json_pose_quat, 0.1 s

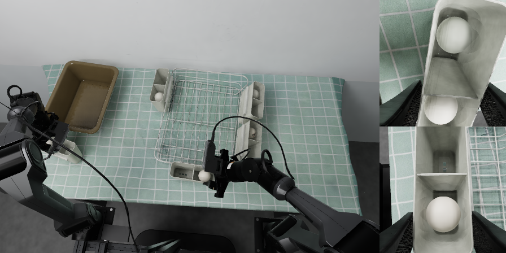R 161 -75 111, 7 50 -86, 99 -11 2, 52. L 244 469 87, -20 4 -98, -98 8 20, 55. Camera -16 -29 908, 40 3 -92, 6 -100 0
{"right": {"position": [0.161, -0.075, 0.111], "rotation": [0.170, -0.716, -0.646, -0.201], "gripper": 0.052}, "left": {"position": [0.244, 0.469, 0.087], "rotation": [0.058, 0.673, -0.732, -0.083], "gripper": 0.055}}

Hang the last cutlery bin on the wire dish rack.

{"right": {"position": [0.164, -0.078, 0.107], "rotation": [0.163, -0.719, -0.644, -0.201], "gripper": 0.040}, "left": {"position": [0.243, 0.466, 0.084], "rotation": [0.062, 0.677, -0.729, -0.079], "gripper": 0.036}}
